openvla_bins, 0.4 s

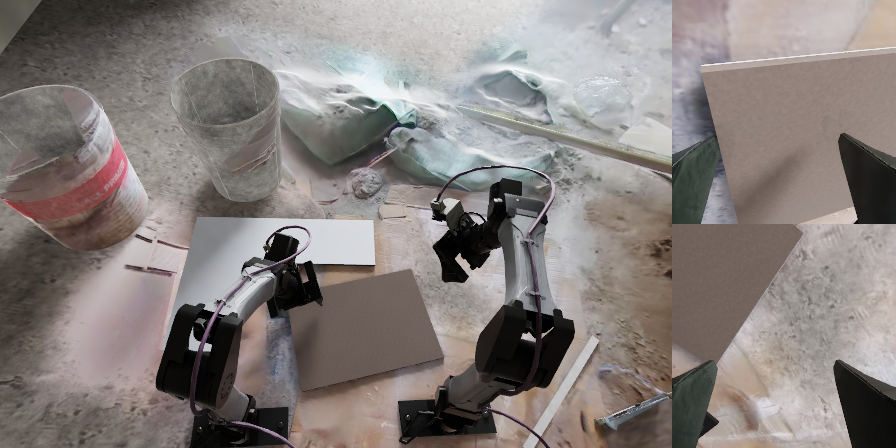R 276 96 878, -41 32 85, 66 -54 52, 87. L -85 211 967, 23 34 91, 92 -37 -9, 87. Camera 950, 1 -56 -83

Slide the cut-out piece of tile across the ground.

126 135 140 130 106 106 255 143 128 127 128 130 129 255
